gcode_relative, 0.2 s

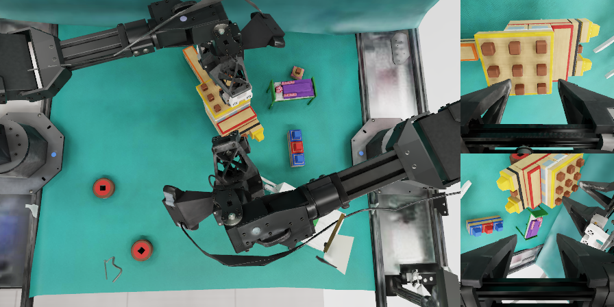R -35 -61 243, 65 -8 -75, 72 36 59, 48. L 115 -33 176, -18 -10 -98, -86 -46 21, 56. Camera -145 -12 826, 18 -5 -98, 0 -100 5

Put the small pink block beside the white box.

T1 G91 G1 X16.0 Y-13.8 Z-1.6 A-4.3 B1.8 C2.0 S47.7
T2 G91 G1 X7.1 Y5.8 Z10.5 A-0.1 B-0.3 C0.3 S56.1
